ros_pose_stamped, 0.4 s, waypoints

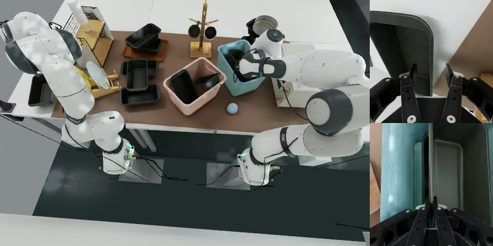R 474 -295 146, 31 12 -94, 44 -90 3, 8. L 380 885 89, -41 16 -90, 28 -91 -29, 49. Camera -272 -10 951, 41 3 -91, 8 -100 1
right_pose: {position: {x: 0.4742, y: -0.2951, z: 0.1462}, orientation: {x: -0.960, y: -0.223, z: -0.169, w: 0.025}}
right_gripper: {position: 0.0079}
left_pose: {position: {x: 0.3803, y: 0.8850, z: 0.0887}, orientation: {x: -0.960, y: -0.169, z: 0.192, w: 0.119}}
left_gripper: {position: 0.0493}

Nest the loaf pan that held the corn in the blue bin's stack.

right_pose: {position: {x: 0.4701, y: -0.2951, z: 0.1362}, orientation: {x: -0.958, y: -0.223, z: -0.177, w: 0.027}}
right_gripper: {position: 0.0301}
left_pose: {position: {x: 0.3802, y: 0.8851, z: 0.0887}, orientation: {x: -0.959, y: -0.169, z: 0.192, w: 0.119}}
